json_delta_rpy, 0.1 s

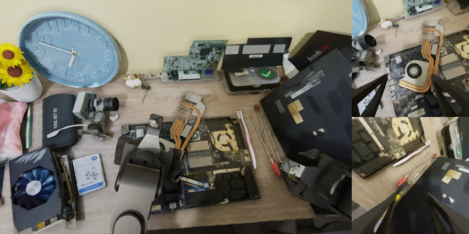R 406 -188 96, 54 0 -84, 76 -44 49, 65. L 477 173 89, 63 -9 -78, -25 -96 -9, 94. Camera 316 155 585, 44 -9 -89, -7 -100 7

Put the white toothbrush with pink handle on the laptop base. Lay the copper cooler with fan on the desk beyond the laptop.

{"right": {"position": {"x": 6.5, "y": 7.3, "z": -2.3}, "rotation": {"roll": 2.6, "pitch": 0.5, "yaw": -3.7}, "grip": 0.49}, "left": {"position": {"x": 7.7, "y": -11.9, "z": -3.8}, "rotation": {"roll": 0.9, "pitch": 5.0, "yaw": -2.2}, "grip": 0.93}}
